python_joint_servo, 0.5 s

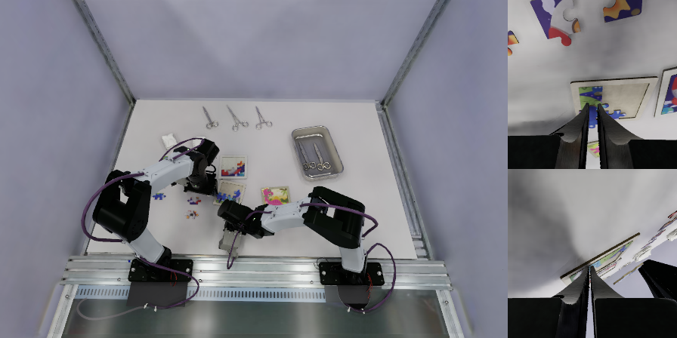R joints 70 111 57 -1 15 -103, 221 87 14, 43 44 -79, 7 86 51, 0. L joints -26 93 59 -51 -4 -104, 259 157 45, 9 3 -100, 98 -20 8, 7. Camera -176 0 942, 52 1 -86, 2 -100 0
right.servo_j([1.219, 1.930, 0.987, -0.011, 0.260, -1.802])
right.gripper.move(0.000)
left.servo_j([-0.450, 1.631, 1.026, -0.893, -0.064, -1.812])
left.gripper.move(0.007)

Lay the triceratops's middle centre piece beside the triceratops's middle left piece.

right.servo_j([1.220, 1.925, 0.991, -0.010, 0.269, -1.797])
left.servo_j([0.128, 1.352, 0.804, -0.836, -0.060, -1.235])
left.gripper.move(0.000)
